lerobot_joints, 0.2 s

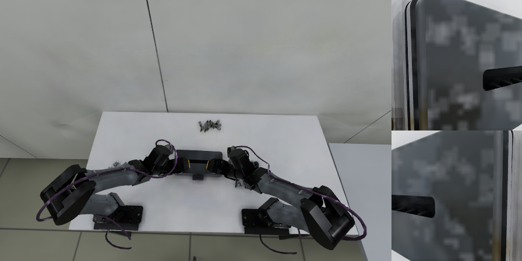R joints 38 66 20 -2 -11 51, 203 -111 51, 40 55 -73, -1 -80 -60, 93. L joints -45 76 25 2 8 -54, 206 70 50, 36 -56 -74, -3 -80 59, 93. Camera -136 -11 947, 51 1 -86, 3 -100 1
{"right_j1.pos": 38.2, "right_j2.pos": 66.4, "right_j3.pos": 19.5, "right_j4.pos": -1.6, "right_j5.pos": -10.8, "right_j6.pos": 50.8, "right_grip.pos": 100, "left_j1.pos": -45.3, "left_j2.pos": 76.1, "left_j3.pos": 25.5, "left_j4.pos": 2.2, "left_j5.pos": 7.9, "left_j6.pos": -53.7, "left_grip.pos": 100}

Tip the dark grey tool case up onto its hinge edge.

{"right_j1.pos": 39.4, "right_j2.pos": 67.7, "right_j3.pos": 20.7, "right_j4.pos": 0.1, "right_j5.pos": -9.8, "right_j6.pos": 52.1, "right_grip.pos": 100, "left_j1.pos": -46.1, "left_j2.pos": 77.1, "left_j3.pos": 27.0, "left_j4.pos": 3.3, "left_j5.pos": 7.1, "left_j6.pos": -54.7, "left_grip.pos": 100}
